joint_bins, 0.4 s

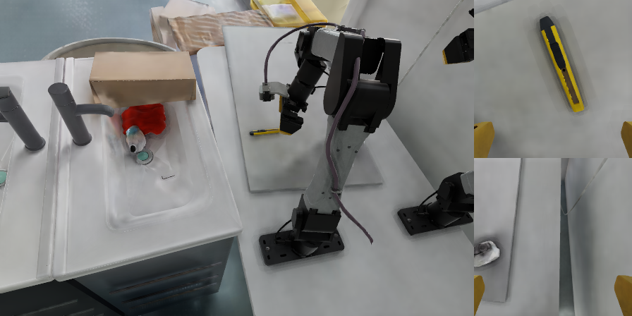R joints -13 77 98 -84 -6 -12, 275 -240 310, 45 1 -89, 1 -100 -1, 94. L joints -13 112 86 -71 -12 -84, 337 149 80, -6 23 -97, 93 -33 -14, 94. Camera -171 467 663, 55 -22 -81, -22 -97 11

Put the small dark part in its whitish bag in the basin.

128 128 128 128 128 128 255 114 122 121 130 131 173 254
